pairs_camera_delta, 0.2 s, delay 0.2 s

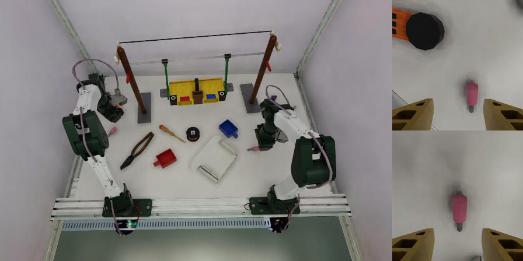R 290 57 982, -3 50 86, 9 86 -50, 39. L -402 -69 1040, -3 40 92, 78 59 -23, 43. Camera 950, -1 -50 -87

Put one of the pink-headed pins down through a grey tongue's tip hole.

R: position x=+0 y=+0 z=+0 grip=+1 | L: position x=-7 y=+42 z=+1 rotation rx=-8.2 ry=+0.2 rz=-2.0 grip=+1
